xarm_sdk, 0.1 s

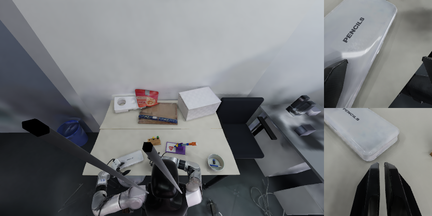R 259 120 55, 34 81 -48, 92 -38 0, 3. L 191 281 52, 50 -66 -56, -64 -72 28, 80. Camera -77 16 1019, 66 0 -75, 1 -100 0
right.set_servo_cartesian([259.4, 119.7, 54.9, 179.7, -61.6, 67.9])
right.set_gripper_position(36)
left.set_servo_cartesian([190.6, 281.1, 52.0, 153.4, -51.1, -20.2])
left.set_gripper_position(837)

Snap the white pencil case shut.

right.set_servo_cartesian([259.7, 119.6, 55.2, 179.8, -61.5, 67.8])
right.set_gripper_position(24)
left.set_servo_cartesian([184.0, 283.0, 40.8, 152.2, -48.9, -18.3])
left.set_gripper_position(843)
